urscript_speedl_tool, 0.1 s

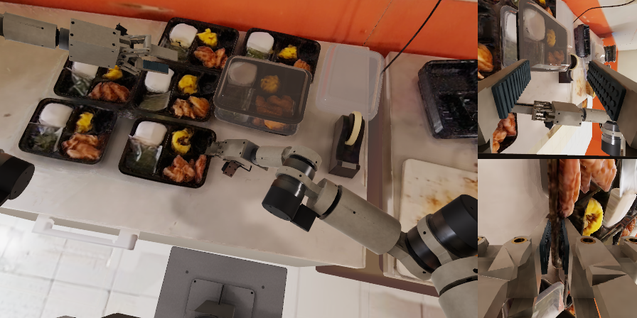R -74 713 288, -60 73 33, -73 -67 15, 9. L -153 513 413, 87 48 11, 49 -86 -14, 54. Camera 764, -1 94 35, 100 1 0

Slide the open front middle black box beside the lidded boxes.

speedl(in_tool([-0.010, -0.044, -0.037, 0.00, 0.00, 0.00]), a=5) # right
rq_move(238) # right
speedl(in_tool([0.000, 0.000, 0.000, 0.00, 0.00, 0.00]), a=5) # left
rq_move(69) # left
